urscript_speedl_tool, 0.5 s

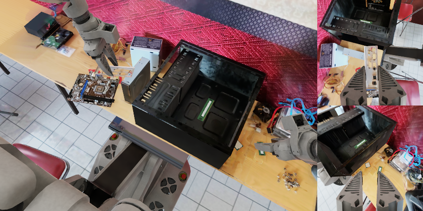R 387 774 305, -11 90 41, 97 0 26, 58. L -186 719 607, 24 97 -5, -24 1 -97, 46. Camera 957, 0 86 51, 100 0 0

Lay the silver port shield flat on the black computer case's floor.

speedl(in_tool([-0.014, -0.006, 0.118, 0.15, 0.07, -0.27]), a=5) # right
rq_move(130) # right
speedl(in_tool([0.123, 0.032, 0.030, 0.01, 0.03, -0.02]), a=5) # left
rq_move(168) # left
